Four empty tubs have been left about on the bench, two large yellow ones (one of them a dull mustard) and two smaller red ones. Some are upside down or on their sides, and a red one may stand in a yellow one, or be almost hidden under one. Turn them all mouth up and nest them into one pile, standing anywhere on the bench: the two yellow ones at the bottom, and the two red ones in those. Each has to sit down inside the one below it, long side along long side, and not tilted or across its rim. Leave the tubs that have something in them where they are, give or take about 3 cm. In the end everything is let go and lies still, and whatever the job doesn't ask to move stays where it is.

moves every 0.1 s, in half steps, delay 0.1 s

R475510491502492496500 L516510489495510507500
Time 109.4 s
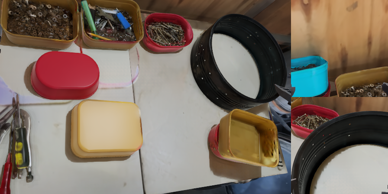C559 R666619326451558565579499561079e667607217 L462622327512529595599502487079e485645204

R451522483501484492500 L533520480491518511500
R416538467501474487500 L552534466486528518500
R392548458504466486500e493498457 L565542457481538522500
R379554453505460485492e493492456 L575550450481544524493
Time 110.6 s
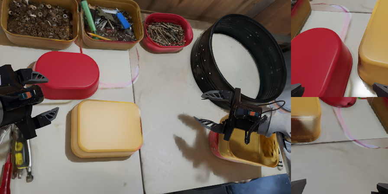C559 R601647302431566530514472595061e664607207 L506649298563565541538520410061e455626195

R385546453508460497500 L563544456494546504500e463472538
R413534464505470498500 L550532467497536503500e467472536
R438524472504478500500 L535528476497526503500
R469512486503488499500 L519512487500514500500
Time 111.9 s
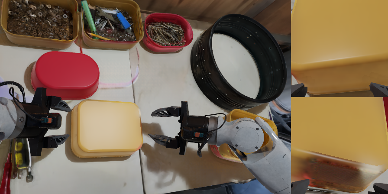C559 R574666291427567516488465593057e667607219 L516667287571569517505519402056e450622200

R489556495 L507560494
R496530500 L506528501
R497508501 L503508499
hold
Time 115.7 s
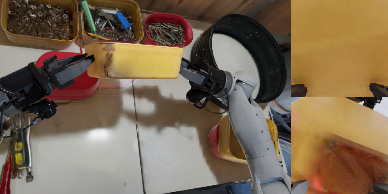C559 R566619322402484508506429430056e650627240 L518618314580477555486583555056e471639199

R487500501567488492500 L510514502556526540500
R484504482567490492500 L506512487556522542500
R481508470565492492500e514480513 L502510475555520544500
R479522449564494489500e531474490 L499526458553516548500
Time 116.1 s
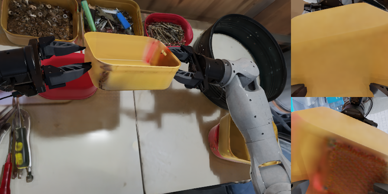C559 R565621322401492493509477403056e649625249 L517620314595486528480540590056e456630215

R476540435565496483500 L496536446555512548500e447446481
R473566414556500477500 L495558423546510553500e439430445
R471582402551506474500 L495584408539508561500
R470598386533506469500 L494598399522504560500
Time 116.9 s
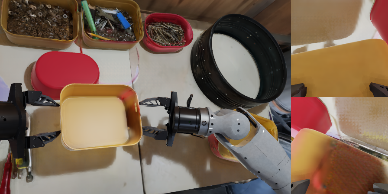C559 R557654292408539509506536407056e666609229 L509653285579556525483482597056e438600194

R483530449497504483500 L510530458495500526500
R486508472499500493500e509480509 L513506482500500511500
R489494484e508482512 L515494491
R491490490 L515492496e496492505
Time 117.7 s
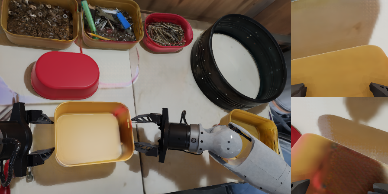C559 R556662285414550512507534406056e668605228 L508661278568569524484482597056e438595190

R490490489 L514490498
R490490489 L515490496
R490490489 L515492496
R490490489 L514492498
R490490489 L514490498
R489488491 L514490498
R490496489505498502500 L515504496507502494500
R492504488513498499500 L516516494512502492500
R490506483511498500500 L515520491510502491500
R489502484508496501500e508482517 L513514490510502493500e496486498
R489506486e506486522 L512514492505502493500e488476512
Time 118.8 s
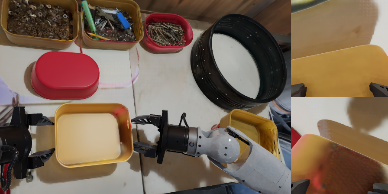C559 R557665285416551516507541409056e668604227 L509664278570566529484475596056e439596188

R489512486 L514516493
R490510489 L513512495
R489504491 L512506497
R495502496e502492516 L507504499e488478521
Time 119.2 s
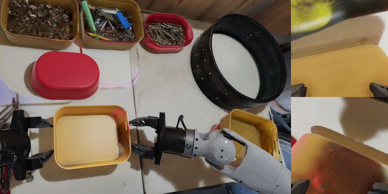C559 R556668284416551516508542410056e669603230 L509669277570565529483475595056e437593191

R499502502e504488521 L501502503e487472525
R504500500 L498500499
R506498501 L495500498
R514500502 L488500497
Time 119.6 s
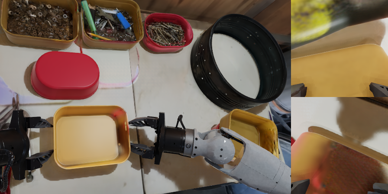C559 R557669284415550515509542410056e669602232 L508669278572564529484475595056e435590194

R521500503 L481500498e501492494
R514502502e506478511 L487500501e498490499
R505502502e504488511 L496500500
R500500500
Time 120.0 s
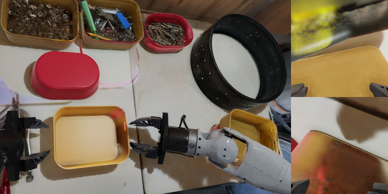C559 R559669284415550515508542410056e670598233 L506669277572564529484475596056e436590193

hold
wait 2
R504474502 L497470501
R504448500 L496442500
R519422502499500497500 L481410503
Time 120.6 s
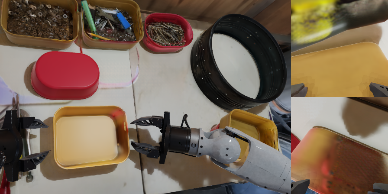C559 R560665285414549515508542409056e671593235 L505666277572564528484476596056e437591190

R533408504494500493500 L470392500
R578434511489500480500 L439398499
R616464519483502469500 L415410495
R635478525479506462494 L419436499
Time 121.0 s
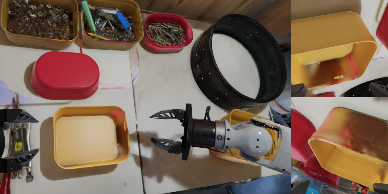C559 R571650286419557513509534406056e671563242 L497646275573563527485476596056e442594180

R636476528481508463494 L440454502
R638474530483508464493e433384494 L471476502e497484497
R637472532482510466500e435406499 L489492504e494478499
R638474530481510463495
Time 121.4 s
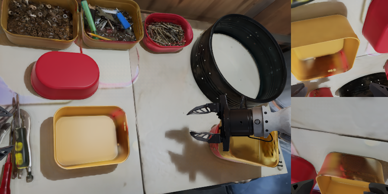C559 R598644291435576506509516402048e659534242 L487638275572563529484475595056e443594177

R636474528483510464500
R634472529485512465495
R634472529485514465500
R634472529485514465495
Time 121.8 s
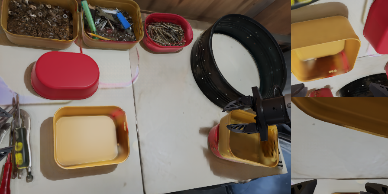C559 R626639296457590499504501400043e649524243 L487638275572563529484475595056e443592177

R634472529485514465500e463484534 Le496484500
R632472528488514464495e464488541 Le496484500
R635472525488514462500 L499504497
R624474522489514467500
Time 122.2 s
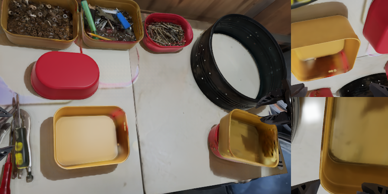C559 R653632302481598493492491401037e643521249 L487638275572563529484475595056e442591177

R613478522491512470500
R585484516493508477500
R561488510495506482500
R531496505498504490500
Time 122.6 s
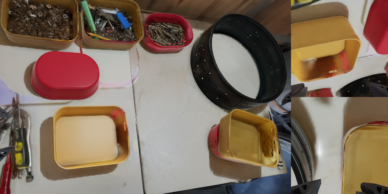C559 R674628306499599488483488402036e641522256 L487638275572563529484475595056e442591177

R509500500
hold
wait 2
R492518494
R481536489499500502500
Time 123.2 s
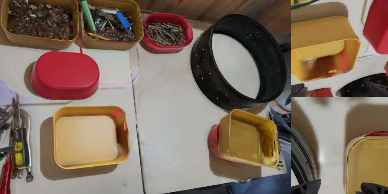C559 R676628306502599488481489403036e641523257 L487638275572563529484475595056e442591177

R470558480496498505500
R461572479496498505500
R472578479497498503493
R486576483499498502493
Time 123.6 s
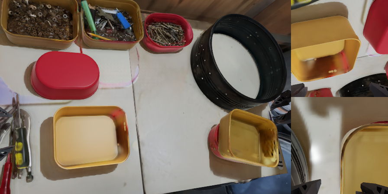C559 R671640304501599487482487402035e641525259 L487638275572563529484475595056e442591177

R495558487499500502489
R496538489497500501492
R497516497499500502474
R498506499499500502477
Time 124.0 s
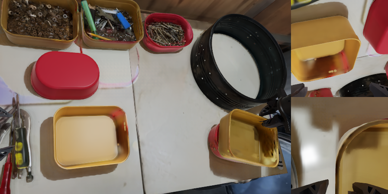C559 R670650301500599486482487403016e644529262 L487638275572563529484475595056e442591177

R499502502500500500491
hold
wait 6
R498472499
R498446499
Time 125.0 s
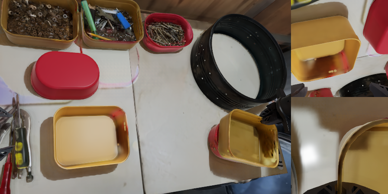C559 R670650301500599486482487403002e644529262 L487638275572563529484475595056e442591177

R457440503502496501499
R415450499502494501499
R381470497500492500499
R366488497500490500499
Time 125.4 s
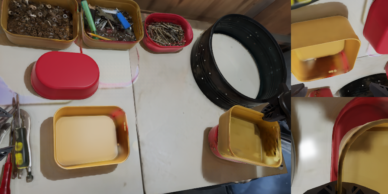C559 R658640301500599486484487402002e637521258 L487638275572563529484475595056e442591177

R358498494499488502499
R361498493499488502499e437474503
R362498496500488500499e436478507
R365500493501488498499
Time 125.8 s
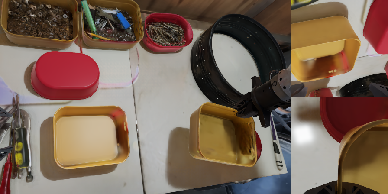C559 R629639301500599487490487401002e625515258 L487638275572563529484475595056e442591177

R362500491500486500499
R361502493499486502499
R360506495499488502499
R361510493500488500499
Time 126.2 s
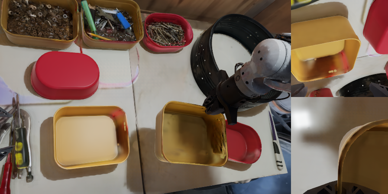C559 R600639299500599487497487401002e613514260 L487638275572563529484475595056e442591177

R363512494500488500499
R363512494500488500499
R362514496500488500499
R360516495500488500499
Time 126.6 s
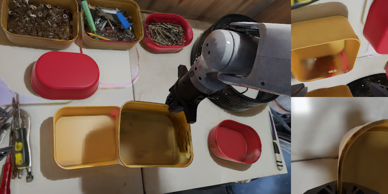C559 R571642298501599487503487401002e600516266 L487638275572563529484475595056e442591177

R370516497500488500499
R379516497499488502499
R408512496499492502499
R434510497
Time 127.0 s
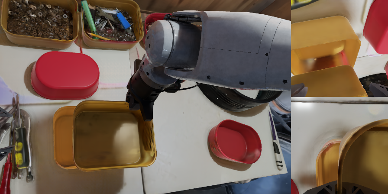C559 R548645297502599487510487401002e586521270 L487638275572563529484475595056e442591177

R468504499
R489500500e505506509
Re510502507
R497498503
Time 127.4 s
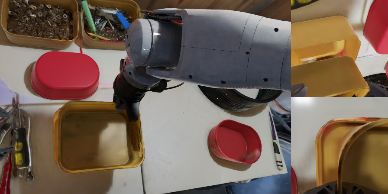C559 R540646296502599486512486402002e582524271 L487638275572563529484475595056e442591177

hold
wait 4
R498516519508496501499
R497532536516494503499
R500530520509496500499
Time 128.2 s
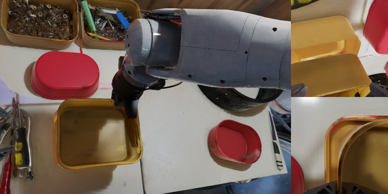C559 R539648300501600491514491401002e582525272 L487638275572563529484475595056e442591177

R502522501
R501524498e506518520
R502532501e508522526
R500544496
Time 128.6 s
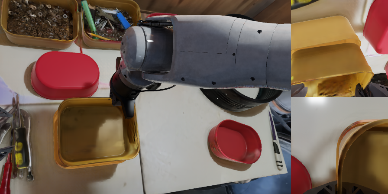C559 R539653302501600494515494401002e581528275 L487638275572563529484475595056e442591177

R501556494
R503546493
R502532495
R500516500500500500521e507514514
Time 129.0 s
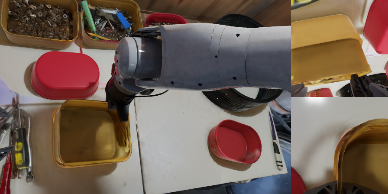C559 R539661302501600494515493401002e580533279 L487638275572563529484475595056e442591177

R502510496500500500521e509510510
R500502496498500499514
hold
hold
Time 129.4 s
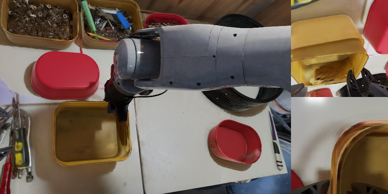C559 R539662302501600493515493401021e581535281 L487638275572563529484475595056e442591177

hold
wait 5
R500476500
R501450503
R508416508497502501500
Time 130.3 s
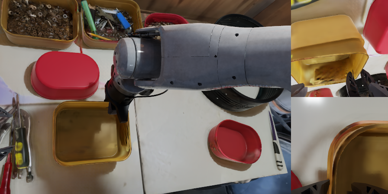C559 R539660301502600492515492401021e582533280 L487638275572563529484475595056e442591177

R514396508493504501500
R562432512497498501500
R611476512502492501500
R640498501497492497500
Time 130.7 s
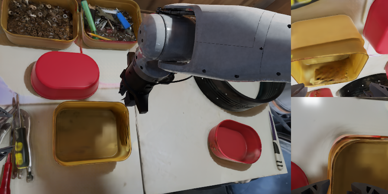C559 R548645302502599490517489402021e590524274 L487638275572563529484475595056e442591177

R637500502497492497500
R637500502499492497500
R636500499498492499505
R636500499498494499506
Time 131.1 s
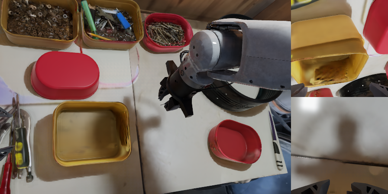C559 R577646303505599489526488404022e605520271 L487638275572563529484475595056e442591177

R638502500498494499500
R636502499498492499500
R635502501496494498500
R635502501496494498500
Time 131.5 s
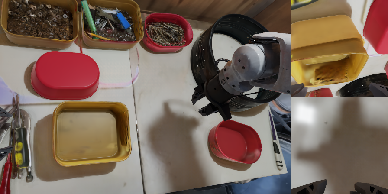C559 R605646303507599488534486407026e617519267 L487638275572563529484475595056e442591177

R636502504499494497500
R625500503500494500505
R615500503500494500505
R588502504
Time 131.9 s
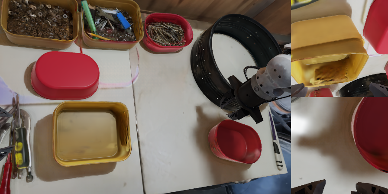C559 R632647303509599486540484410030e627520264 L487638275572563529484475595056e442591177

R562502503500498500500
R530500502
R508500501
hold
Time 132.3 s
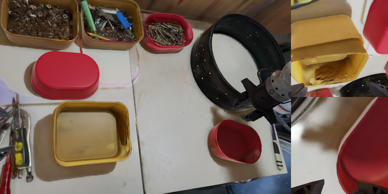C559 R643647303510599486542483411031e631522264 L487638275572563529484475595056e442591177

hold
R504528500500508500500
R510554498500514500500
R512582488497512501500
R511596485497510501500
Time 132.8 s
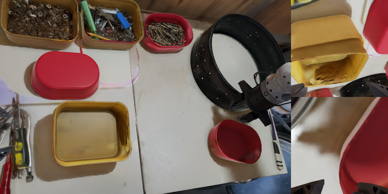C559 R644654303509599487536484408031e632525268 L487638275572563529484475595056e442591177

R507576484497506501491
R504550486498500499491
R502524496500500500473
R499508497500500500477
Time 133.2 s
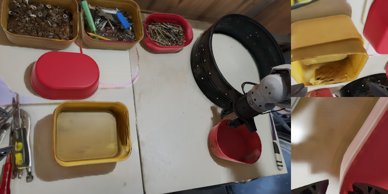C559 R645667301509599486533484407023e635533274 L487638275572563529484475595056e442591177

R500500500500500500491
hold
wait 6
R497472501
R496444500
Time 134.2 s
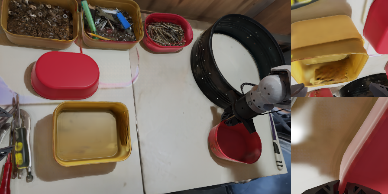C559 R645667301508599485533483407004e634533274 L487638275572563529484475595056e442591177

R471412502503498499497
R445394500503496499497
R408408501502490501497
R381428497502488501497
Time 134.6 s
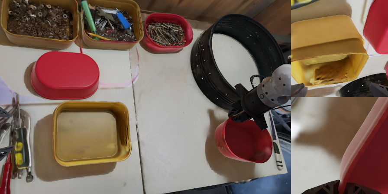C559 R637650300509598485535483408004e628522266 L487638275572563529484475595056e442591177

R364452492502486501497
R361466493502484501497
R359480488500484500497
R356490489500486500497
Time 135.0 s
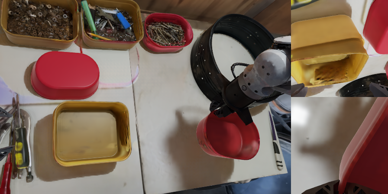C559 R609641299509599486542484411004e616515261 L487638275572563529484475595056e442591177

R357496487499484502497
R357500487499484502497
R356502489500486500497
R355502486500484500497
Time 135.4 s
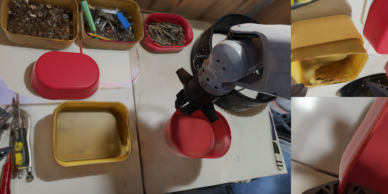C559 R579639296509599487550484415004e602515264 L487638275572563529484475595056e442591177

R355504486500484500497
R354506488500486500497
R354506488499486502497
R353508487499486502497
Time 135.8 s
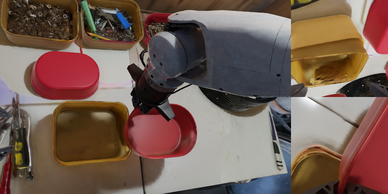C559 R549640294510599487558484420004e586519267 L487638275572563529484475595056e442591177

R361510487501486503497
R370510486501486503497
R401508491500490500497e457548523
R426508494e478544530
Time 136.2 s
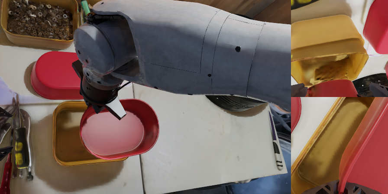C559 R523641291511599489566485426004e571527268 L487638275572563529484475595056e442591177

R462506492
R487502494
hold
hold
